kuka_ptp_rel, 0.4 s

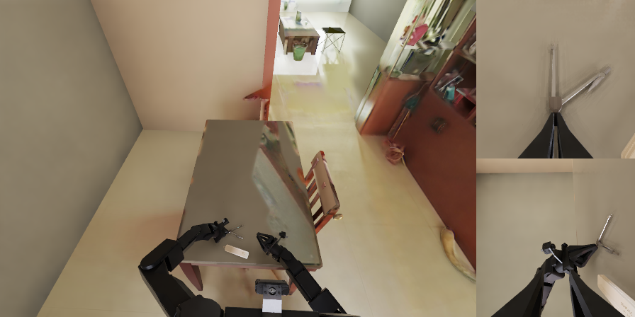R joints -12 18 36 -96 -112 -5 13, 437 11 121, 64 77 0, 0 0 -100, 27. L joints 49 -43 -74 70 53 -30 -19, 499 190 17, 36 -62 -70, -87 -50 0, 3. Camera -79 79 1222, 70 5 -71, 6 -100 -1

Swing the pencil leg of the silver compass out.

R: PTP_REL {A1 -0.10, A2 0.05, A3 0.04, A4 -0.09, A5 -0.04, A6 -0.37, A7 -0.01}
R: GRIP(27.7)
L: PTP_REL {A1 -0.01, A2 0.03, A3 0.07, A4 0.04, A5 0.00, A6 0.02, A7 -0.08}
L: GRIP(0.0)
